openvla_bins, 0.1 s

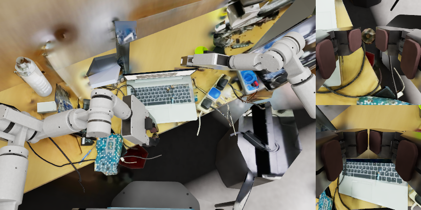R 117 -182 1189, -48 -12 87, 87 10 49, 17. L -12 133 1197, 34 35 87, 0 93 -37, 25. Camera 1241, 0 -37 -93

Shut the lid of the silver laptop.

128 132 128 128 129 126 42 128 128 128 128 128 128 61
